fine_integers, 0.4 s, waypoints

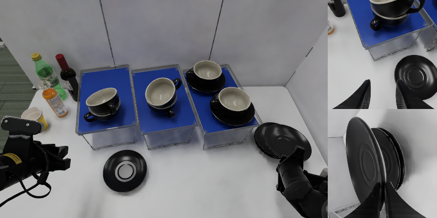R 281 -376 107, 72 -34 -61, -55 26 -80, 4. L 235 272 266, 65 -13 -75, -19 -98 0, 29. Camera 1 8 732, 61 0 -79, 0 -100 0
28124,-37632,10670,-13163,20766,-10328,384,23483,27217,26646,28578,-2742,10862,2858

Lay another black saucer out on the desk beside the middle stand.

22500,-34599,11918,-16826,18880,-7340,0,23483,27211,26645,28564,-2742,10858,2950
